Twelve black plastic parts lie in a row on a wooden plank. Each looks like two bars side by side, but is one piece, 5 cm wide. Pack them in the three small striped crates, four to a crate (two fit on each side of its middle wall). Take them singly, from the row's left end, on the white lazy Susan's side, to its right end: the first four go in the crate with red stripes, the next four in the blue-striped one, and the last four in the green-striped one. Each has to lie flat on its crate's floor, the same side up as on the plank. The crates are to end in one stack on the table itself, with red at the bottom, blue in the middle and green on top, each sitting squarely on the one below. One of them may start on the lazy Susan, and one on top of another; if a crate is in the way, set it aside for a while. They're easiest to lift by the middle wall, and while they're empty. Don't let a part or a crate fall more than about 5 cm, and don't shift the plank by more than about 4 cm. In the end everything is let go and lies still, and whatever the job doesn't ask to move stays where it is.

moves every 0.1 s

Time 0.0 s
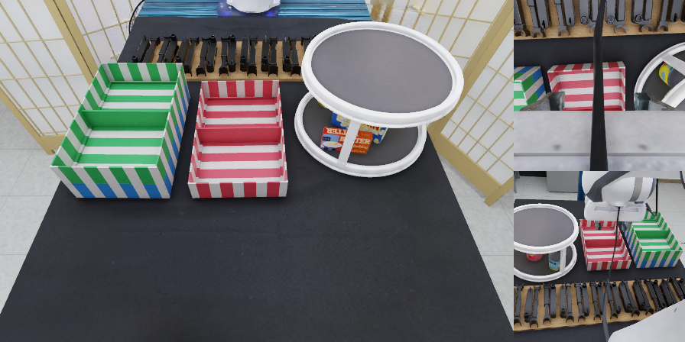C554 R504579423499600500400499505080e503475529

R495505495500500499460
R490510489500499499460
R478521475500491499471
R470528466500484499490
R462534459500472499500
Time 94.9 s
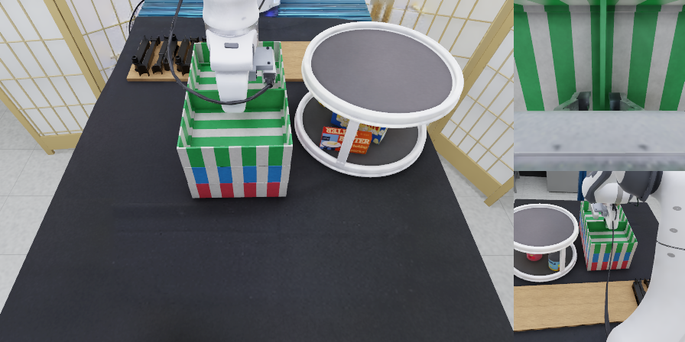C554 R495609376500600499502499400024e501498479

R501506502
R500506502
R500505501
R500505501
R500504501
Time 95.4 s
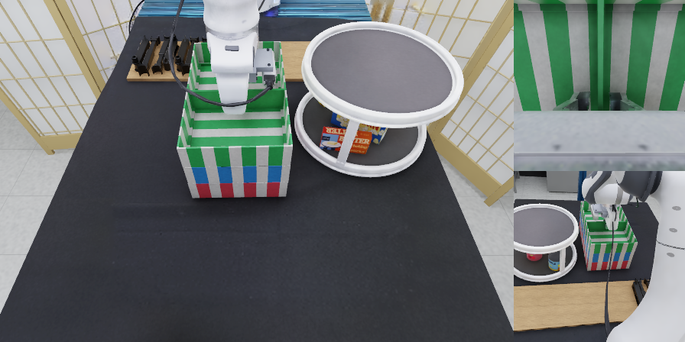C554 R495610377500600500502500400025e501499479

hold
hold
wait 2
R500492500
R500484500
R500468504
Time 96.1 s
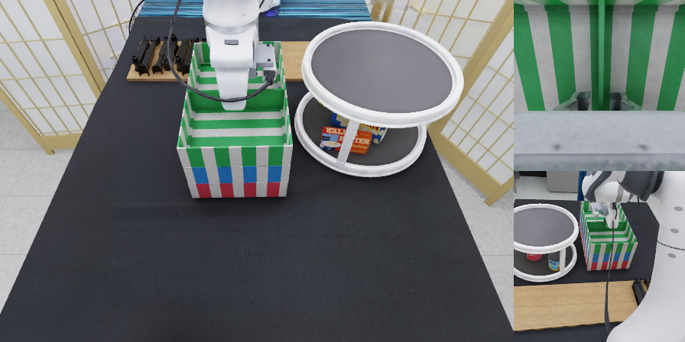C554 R495606377500600499502499400025e501497482

R499458508
R494467528501500500507
R490482546501500500507
R487498561500501500500
R488499563
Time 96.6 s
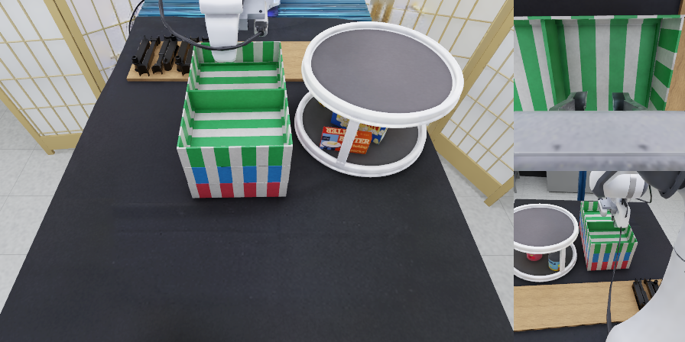C554 R491594396500600501501501400031e500485499

R488500566499512502500
R487501566500523503500
R489503565501533504500
R491504564501539504500
R488508563501540505500
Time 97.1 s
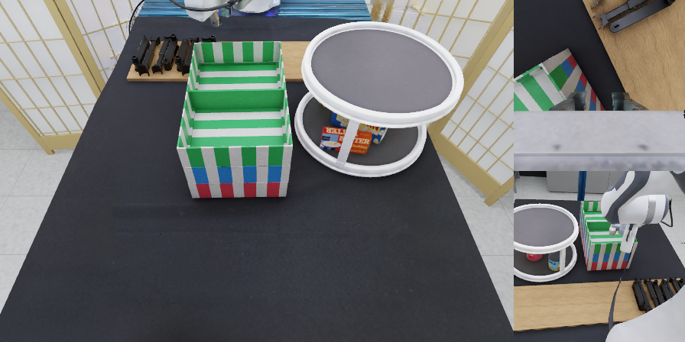C554 R485596430495600504448501415031e501476523

R485511563502540504500
R481514561503540504500
R479514560503540503500
R481525554504540502500
R483535549504539501500
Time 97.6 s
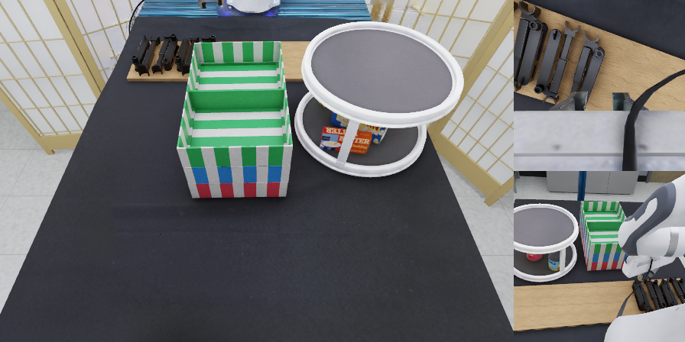C554 R476606461497599514403501476031e501475536

R489548530503530501500
R494552516502521501500
R498540504501511500500
R498525500500503500500
R498506498
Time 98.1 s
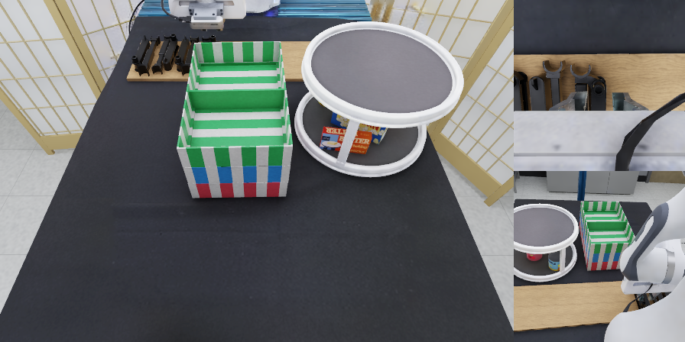C554 R474625468500599517400500502031e495478517

R499502500
hold
hold
R499505502
R499509504
R499515504
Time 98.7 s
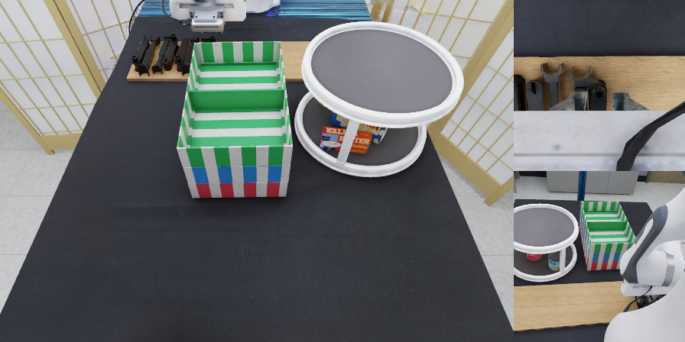C554 R474627469501599517400500502031e494479514

R499517501
R499515499
R499511499
R500505500500501500468
R500502500500501500468
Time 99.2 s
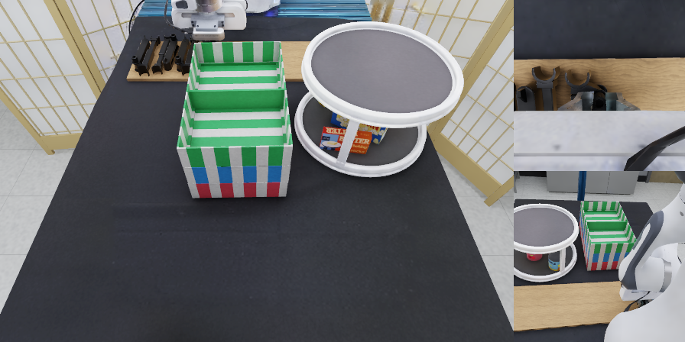C554 R474633469501599517400500503016e492481507

R500500500500500500483
R500500500500500500486
R500500500500500500486
R500500500500500500486
R500491500
R500482500
R500458500501498500490
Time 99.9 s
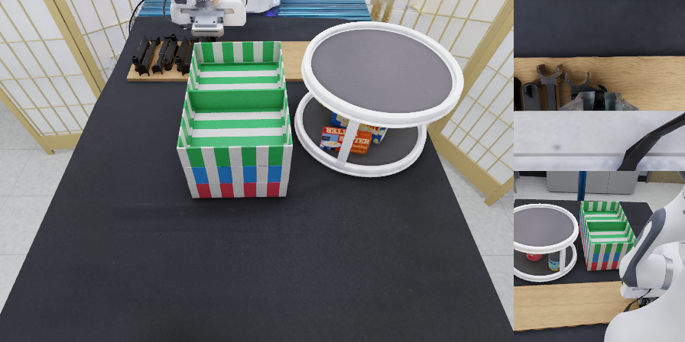C554 R473628469500599517400500502015e494479514

R500443499501496500490
R501432494500488500490
R502432490500480500490
R503439476501473500490
R503443464502469500490
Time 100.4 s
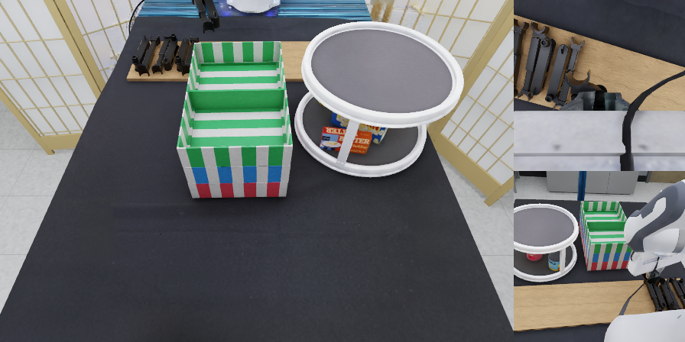C554 R474595461494599515406499467015e503476544

R504464447502469500490
R504480438501469500490
R505497431501468500490
R506500430501468500490
R507502431500469500490
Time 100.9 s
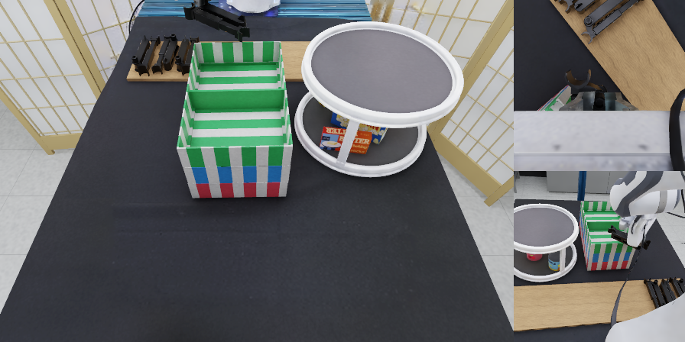C554 R477588427486599510442500419015e500476524

R508504432500469500490
R506504431500468500490
R505502431501468501490
R503500430500474501490
R504501430501479500490
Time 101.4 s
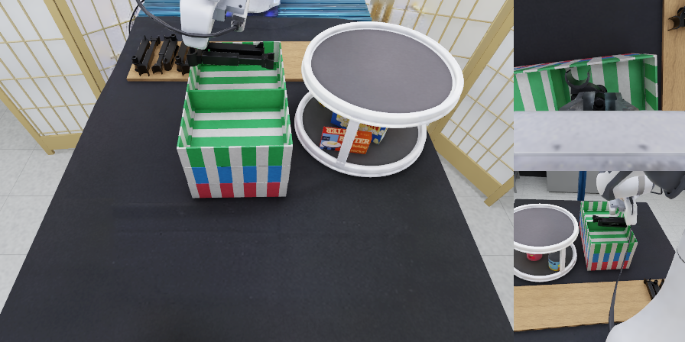C554 R480590391482598500494499400015e499486497

R504500430501488500490
R503499430501496499490
R503499434
R504499437
R503499455
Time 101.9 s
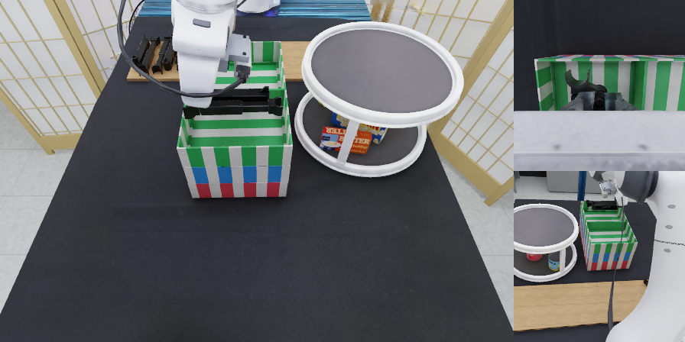C554 R481591358483598499501499400015e499504474

R502498471
R501497489
R500497497
hold
hold
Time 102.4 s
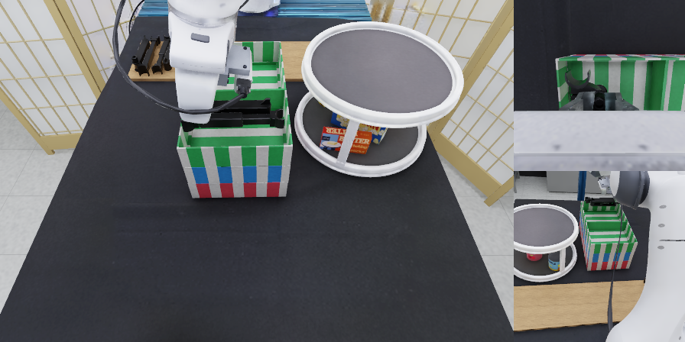C554 R482590353483598500501500400015e498511469

R501498500
hold
hold
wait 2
R500510500
R500520500
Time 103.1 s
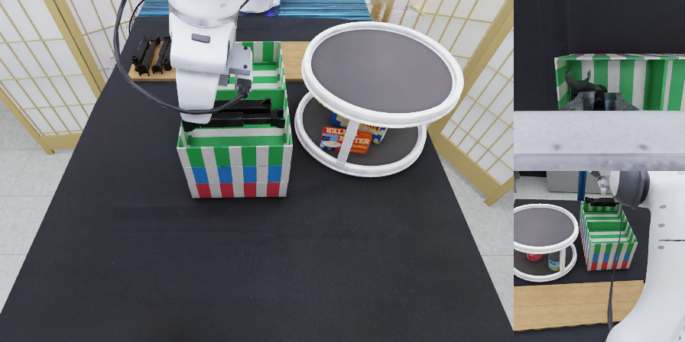C554 R482592353483599500501501400015e498511469

R499536499
R499543499
R499533499
R499519499
R500504499499500501514
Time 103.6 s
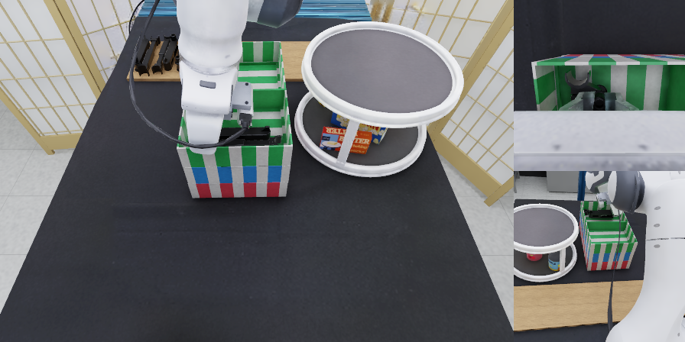C554 R482607353483599500501500400016e498517466

R499502499499500501511
R499502499500500501508
R500501500
hold
hold
